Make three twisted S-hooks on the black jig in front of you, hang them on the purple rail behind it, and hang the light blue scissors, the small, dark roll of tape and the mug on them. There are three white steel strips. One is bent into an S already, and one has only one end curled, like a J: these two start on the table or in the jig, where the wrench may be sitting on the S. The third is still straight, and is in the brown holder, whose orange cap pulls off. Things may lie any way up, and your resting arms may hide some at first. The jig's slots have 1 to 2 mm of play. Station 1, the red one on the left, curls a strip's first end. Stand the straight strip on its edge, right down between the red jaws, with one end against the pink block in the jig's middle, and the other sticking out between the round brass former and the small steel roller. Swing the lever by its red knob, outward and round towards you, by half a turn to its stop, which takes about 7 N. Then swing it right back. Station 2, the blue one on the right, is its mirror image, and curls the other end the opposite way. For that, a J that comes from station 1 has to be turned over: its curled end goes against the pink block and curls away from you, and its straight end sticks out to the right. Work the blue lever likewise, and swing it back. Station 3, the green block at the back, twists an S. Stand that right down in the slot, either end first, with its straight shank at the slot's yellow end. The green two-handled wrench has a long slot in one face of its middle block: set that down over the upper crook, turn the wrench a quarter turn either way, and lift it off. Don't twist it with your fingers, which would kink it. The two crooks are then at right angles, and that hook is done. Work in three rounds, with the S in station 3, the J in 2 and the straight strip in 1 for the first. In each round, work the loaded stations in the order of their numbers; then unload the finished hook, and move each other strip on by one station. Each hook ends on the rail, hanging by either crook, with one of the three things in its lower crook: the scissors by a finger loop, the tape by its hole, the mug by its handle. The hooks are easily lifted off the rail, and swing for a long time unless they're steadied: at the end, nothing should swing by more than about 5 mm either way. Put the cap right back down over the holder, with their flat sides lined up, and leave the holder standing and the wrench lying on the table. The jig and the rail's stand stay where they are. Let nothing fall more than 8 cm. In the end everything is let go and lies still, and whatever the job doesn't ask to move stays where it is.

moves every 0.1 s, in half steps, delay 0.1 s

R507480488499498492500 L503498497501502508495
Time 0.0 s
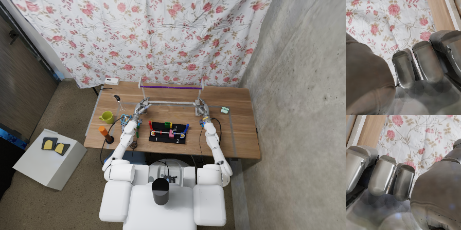C558 R546809471415494552456453423095e579788325 L455806467594488530478544587095e406787331

R516460474499496482500 L507494495505506517495
R526444462501496480500 L512494489504508521489
R525446453500498484500 L515496484504508521491
R526450449498498486500 L518496481505508522500
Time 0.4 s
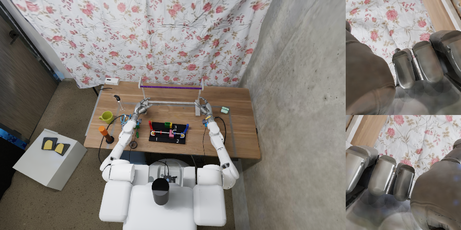C558 R550802466414504550453457423095e588785319 L457805466596498527476540589083e403785331

R515468463500498490500 L513502484503506515500
R517468463500498490500 L517504483503506515491
R525464453499498489500 L524508476502506520491
R534454448500498487500 L528508471504508521500
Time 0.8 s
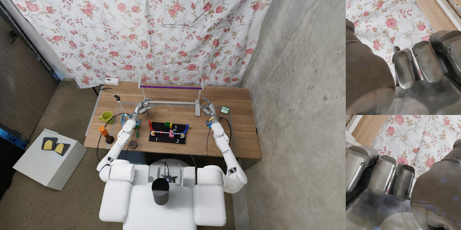C558 R554794458414511549451461422095e596779311 L460805462597510523475534591074e399783330

R520468462499498492500 L520506478503506515500
R521472461499498492500 L523508475503504515491
R526466452498498490500 L531512468502506520491
R533458447499498489500 L537514460502510522500
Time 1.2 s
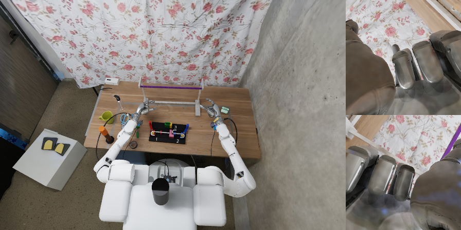C558 R559787449414518548449464422095e604772303 L465806458596522519475528593065e395782328

R523470462499498492500 L525510472503506515500
R523474462499498492500 L527510470503506515491
R526468452499498489500 L535518464502506520491
R532460444499498489500 L541516459504508521500
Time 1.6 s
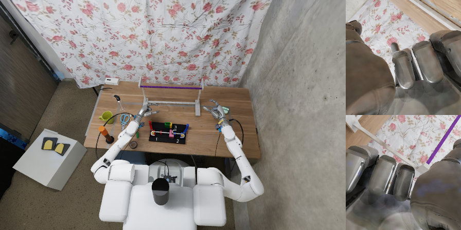C558 R565780441415524547448467421095e609764294 L471808452593534516476523594056e392780326

R523472459499500492500 L531512468502506514500
R524474460 L532514467502506514491
R528466453 L537518460505508519491
R534460445 L548520454505510522500
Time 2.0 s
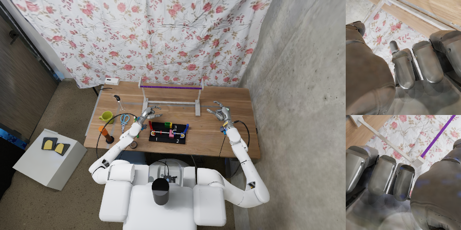C558 R570773432416528546447469421095e611758285 L477811446588545513477517596047e390779324

R525474463 L532514467502506514500
R519480469 L536516465502506514491
R518478468 L542524457504506524490
R519476469 L550522451502508522500
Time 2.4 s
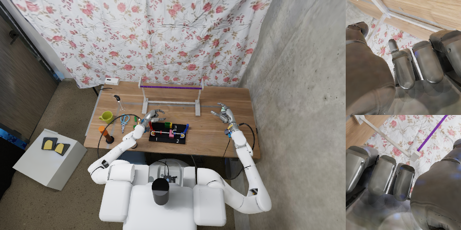C558 R574767425416528546447469421095e609756277 L484815439581557510480511597037e389778323

R512486482 L552518452504510521492
R503496493 L552522452506510525491
L548518456505510522500
L549518455505510522500
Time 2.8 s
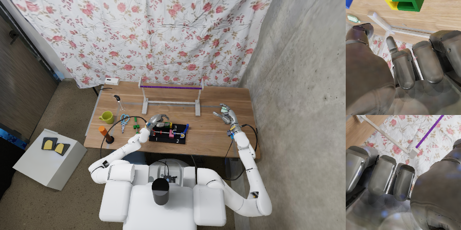C558 R577765422416528547446470421095e609755274 L493820430571570508484505599026e390778324

L552524455504510527500
L547516461502510520500
L542512467503510518500
L534516474505508522500
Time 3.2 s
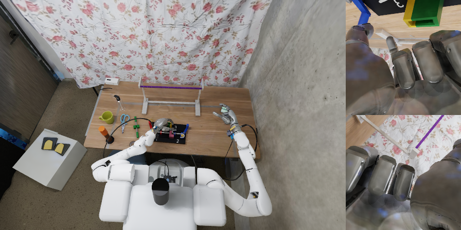C558 R576765422416528546446470421095e609755273 L501824422558581507489500599026e392780326

L538516472503508518500
L528506481502506510500
L521506486503506513500
L516508490503506515500
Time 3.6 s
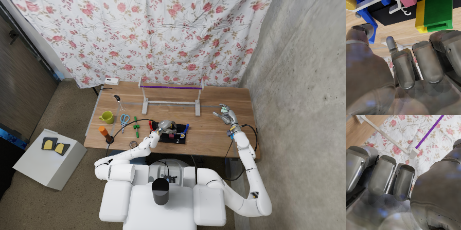C558 R576765422416528546446469421095e609755273 L506827418548587507494496600026e395781329

L520506488503506513500
L516506490502506510500
L516506490502504510500
L509504495501502508500
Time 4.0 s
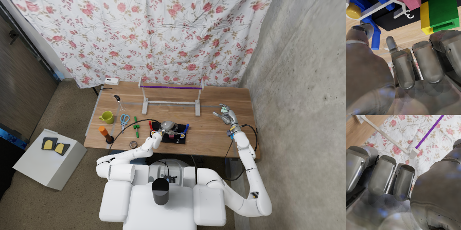C558 R576765422416528546446469421095e609755273 L508829416540591507498493600026e397781333

L512504494501504508500
L511506496503506513500
L511506496503506513500
L507502498501502506500
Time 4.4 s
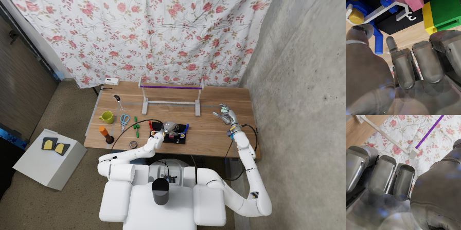C558 R576765422416528546446469421095e609755273 L510831415533594507501492600026e399781335

hold
hold
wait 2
L503516497
L504532495
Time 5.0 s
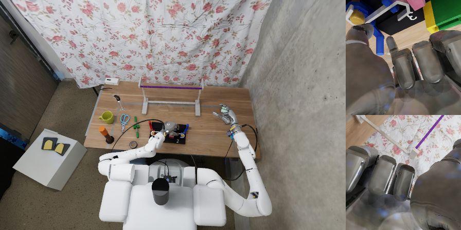C558 R576765422416528546446469421095e609755273 L511831415532595507502492600026e400781337

L502530494
L504526495500500500500
L507522498
L505524497
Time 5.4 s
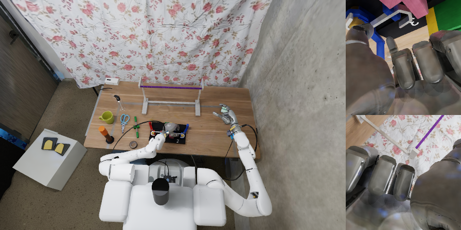C558 R576765422416528546446469421095e609755273 L511836415532594508501491600026e401782336

L504518495
L503514497
L504516498
L504518498
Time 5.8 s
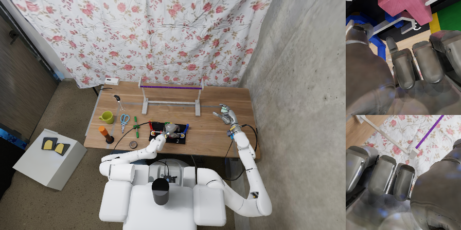C558 R576765422416528546446469421095e609755273 L512839415532594508502491600026e402783335

L505518497
L505514497
L503508497500500500475
L501504498500500500475
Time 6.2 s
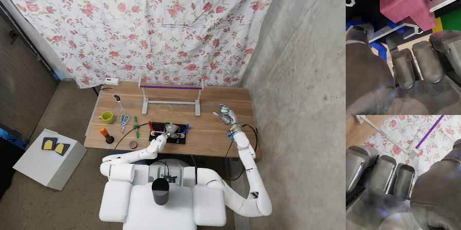C558 R576765422416528546446469421095e609755273 L513841415532595508502491600014e404784335

hold
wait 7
L500474500
L501448498
L502444501509508505500
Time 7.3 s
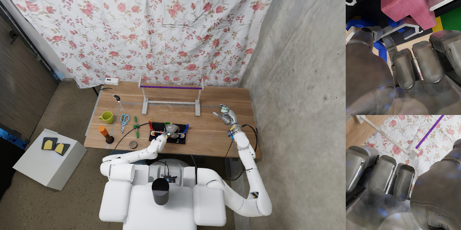C558 R576765422416528546446469421095e609755273 L513839414531595507501492600002e403784335

L501454506518516512500
L497466510522520518500
L496470512526522519500
L493472515528524520500
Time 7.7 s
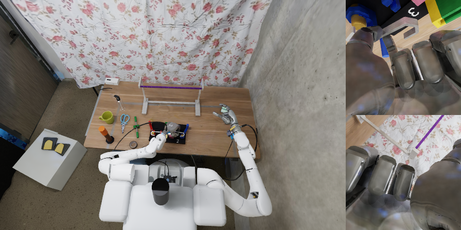C558 R576765422416528546446469421095e609755273 L512832414524596515513481597002e400780339

L492474514525524520500
L489472517525522520500
L489470520526522521500
L489470520526524521500
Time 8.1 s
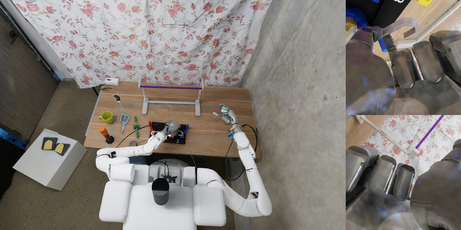C558 R576765422416528546446469421095e609755273 L511828416513595529533468589002e395774343

L488470521525524520500
L484470526525522520500
L484470526526522521500
L481470526526522521500
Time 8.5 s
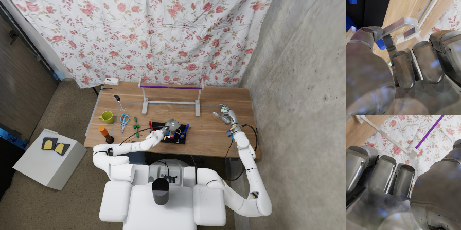C558 R576765422416528546446469421095e609755273 L508824419506590544552460575002e391768347

L481472526525522520500
L482470529528522520500
L482470529528524520500
L483474527525522520500
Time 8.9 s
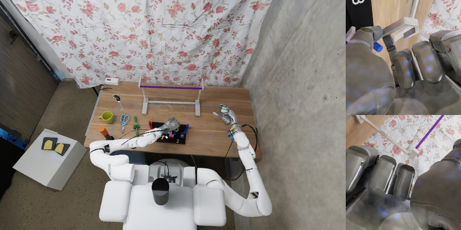C558 R576765422416528546446469421095e609755273 L505820423502581558569457558002e388761350

L482474529526522521500
L484474526528522520500
L483478527526522519500
L484480526525522520500
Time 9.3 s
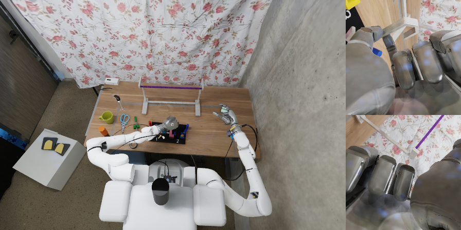C558 R576765422416528546446469421095e609755273 L502817427501570572584460538002e385756351

L483480525526522521500
L486480524525522520500
L487486523525522520500
L488486521525522520500
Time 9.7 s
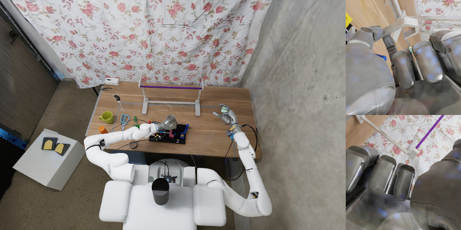C558 R576765422416528546446469421095e609755273 L499815431504557582594469517002e384751353

L488490518525522520500
L491492518526522519500
L493494515525522520500
L494498511525522520500
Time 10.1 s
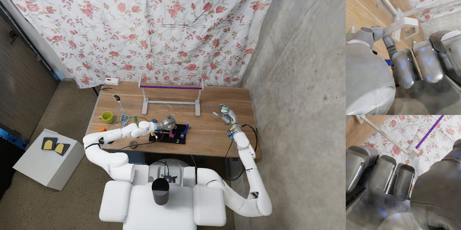C558 R576765422416528546446469421095e609755273 L497815433511542590598482496002e383749354

L497498510523522519500
L498506506514512511500
L501508506505504504500
L504510501
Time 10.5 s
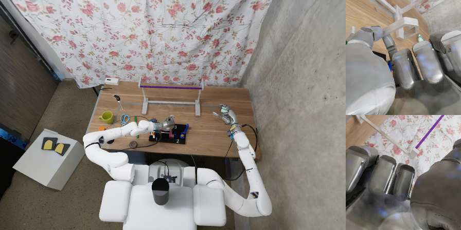C558 R576765422416528546446469421095e609755273 L496817435517533593598494484002e383748355

L503510500
L504512498503502500500
L504512498
L504508498
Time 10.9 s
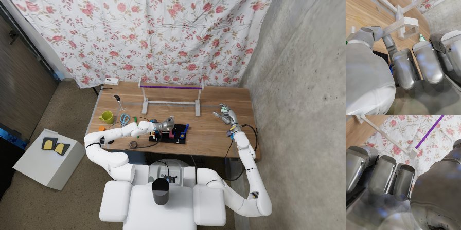C558 R576765422416528546446469421095e609755273 L496819435518532593598495483002e384749355

L504500498
L504494501
L504494501
L504494501
L504494501
L503496500
L503496500
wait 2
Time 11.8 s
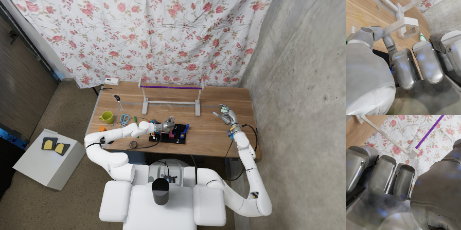C558 R576765422416528546446469421095e609755273 L496820435518532593598494483002e385750355

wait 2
L498504496500504500500
L495510493
L491520495501502498500
L491530492
L493538492
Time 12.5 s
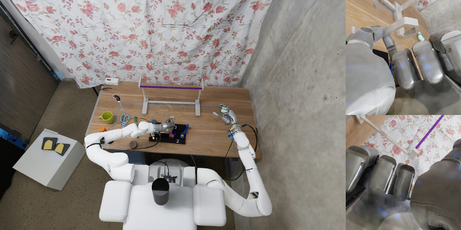C558 R576765422416528546446469421095e609755273 L496821434521530593598493480002e385750355

L497536495
L498534496
L497530497
L498524496
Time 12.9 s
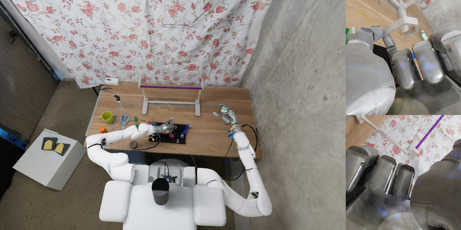C558 R576765422416528546446469421095e609755273 L496827434521530593598493480002e386753354

L498516496
L497516497
L498518499
L500522497
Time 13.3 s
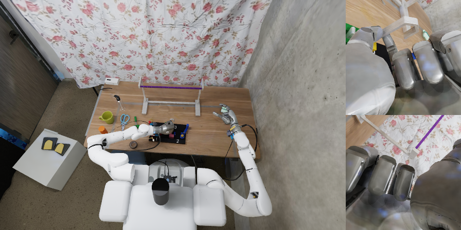C558 R576765422416528546446469421095e609755273 L496829434521530593598493480002e386754354

L497520497
L497514497
L498508499
L500506497
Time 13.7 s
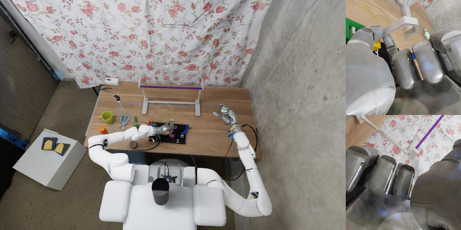C558 R576765422416528546446469421095e609755273 L496831434521530593598493480002e387755354

L498504499
L498504499
L498504499
L498504499
L498504499
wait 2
L500502497500502500524
L500502497500502500524
L498502499499500502513
hold
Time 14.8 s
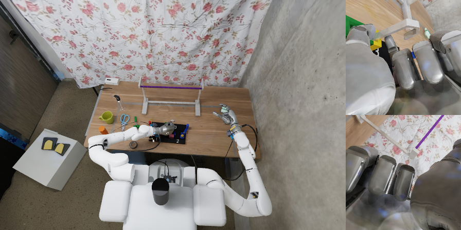C558 R576765422416528546446469421095e609755273 L496832433521531593598493480020e387756354

L500496503
L500496503
hold
L496494492
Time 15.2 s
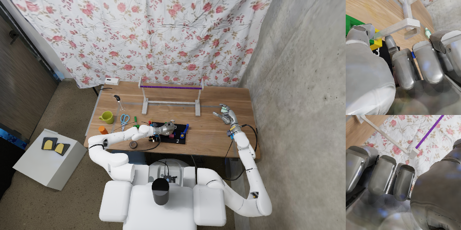C558 R576765422416528546446469421095e609755273 L496832433521531593598494480021e387755354

L495492483
L495494481
L497498482
L497500482
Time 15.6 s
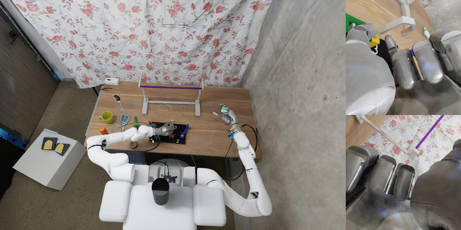C558 R576765422416528546446469421095e609755273 L495830431521531593598494480021e385754353

L497500482
L495500481
L495500483
L499502489
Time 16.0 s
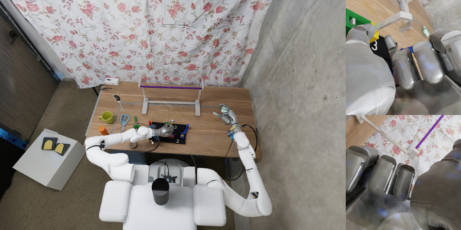C558 R576765422416528546446469421095e609755273 L494829428521531593598494480021e384754352

L499504494
L499504494
L500504497
L500504497
L500504497
L500504497
hold
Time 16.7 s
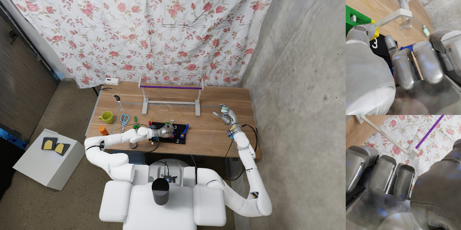C558 R576765422416528546446469421095e609755273 L494829427521531593598494480021e383753351

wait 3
L496494486493496492500
L492488475487494484500
L489488478482490475500
L489490488479488472500
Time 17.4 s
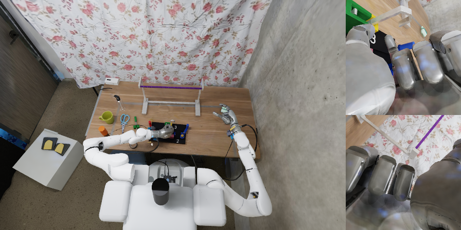C558 R576765422416528546446469421095e609755273 L493828424521535591597485484021e382753349

L485494496477486471500
L483492499477486471500
R490506500500496490493 L481490498477488471500
R478512498501492483493 L480488496477488471500
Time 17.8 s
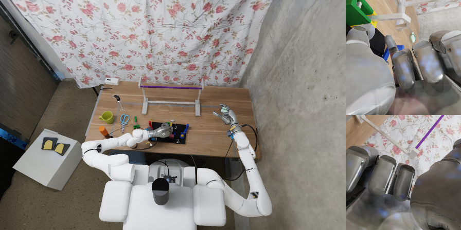C558 R576765422416529546446470421094e609755274 L491826423521546586593463497021e380754345

R456522498500488477485 L480488499479488475500
R440532495502488476488 L482490501484490479500
R435536494500488477500 L484490500487492482500
R434538493499490482492 L484490500485492483500
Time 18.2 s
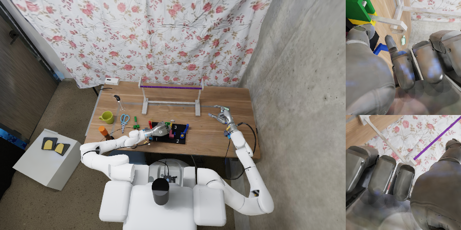C558 R568770421419542541448480417076e611753276 L488824422524554580584447510021e379754342

R434538493501492483491 L484490500485492483500
R429542492500490484500 L484486500487492482500
R449530493500492490500 L489490501490494487500
R451526497500494490493 L487490500490494487500
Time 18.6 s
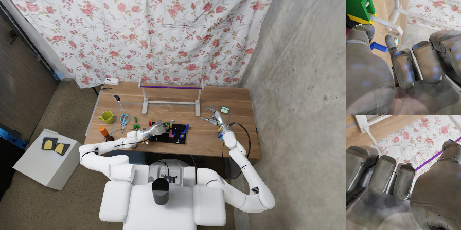C558 R556777420422551536451486414067e612751280 L485822422527560576577439521021e378754340

R443530498500494487493 L487486500488492483500
R430536495501492486500 L484486500487492482500
R450526495502494491500 L488490498492494488500
R450526495501494493493 L487490500490494490500
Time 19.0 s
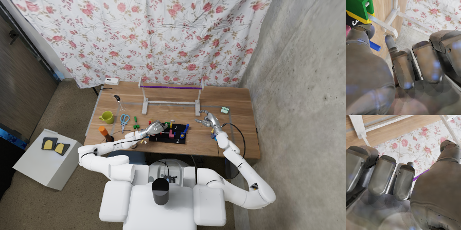C558 R546783419426558534453491412059e614749285 L483820422530563572568433530021e377754339

R443530498502494488493 L486486502487494484500
R431534493500492487500 L483482502487492482500
R448524494499494492500e497516529 L486488502492494488500
R450524495502496491493e494528526 L487490500492496488500
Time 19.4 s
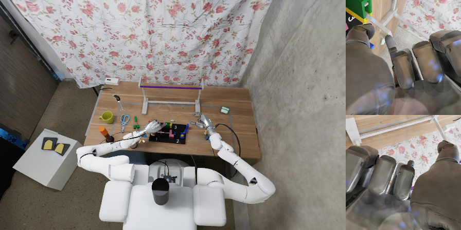C558 R535790419429563531455494411052e615748293 L480818422533566568560430539021e376753337

R440528498503496490493 L484484500488494483500
R430534495502492488500 L480484502487492482500
R448522497501494493500 L487488500490494490500
R448522497501494493493e481546523 L487488500489494488500
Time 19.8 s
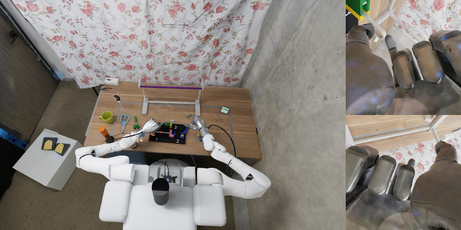C558 R525797418433568530458498409045e614754299 L477816422537568563550428548021e374752336

R442526499502494488493e475560528 L484484500488494483500
R430534495500492490500 L479482501487492482500
R447520496501494493500 L484490500492494488500
R447524496501494493493 L487486500492496488500
